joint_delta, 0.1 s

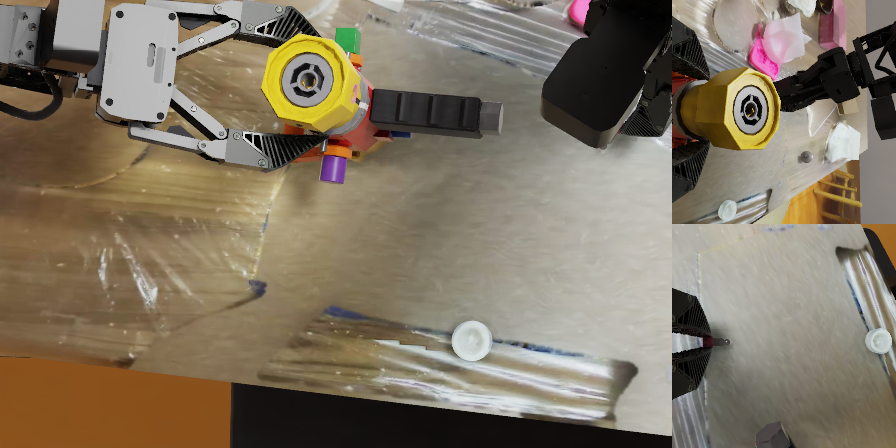R joints -84 -33 143 -77 -6 -23 32, 304 -204 21, -30 18 -94, 54 84 0, 10. L joints -72 41 -133 -85 49 -28 -18, 307 4 106, -8 -86 -51, -100 9 0, 57. Camera 146 -210 901, 8 25 -96, 2 -97 -25

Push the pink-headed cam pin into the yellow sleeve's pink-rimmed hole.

R431460506404465543533490 L500500500500500500500459
